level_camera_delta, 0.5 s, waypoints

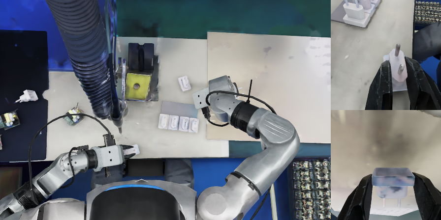R 253 825 133, 40 91 8, -25 3 97, 43. L -34 820 -31, 84 52 15, 18 -1 -98, 12. Camera 857, 8 99 10, 100 -8 0

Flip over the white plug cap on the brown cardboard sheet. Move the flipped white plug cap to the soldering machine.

R498501505506497489457 L504504497500500499488
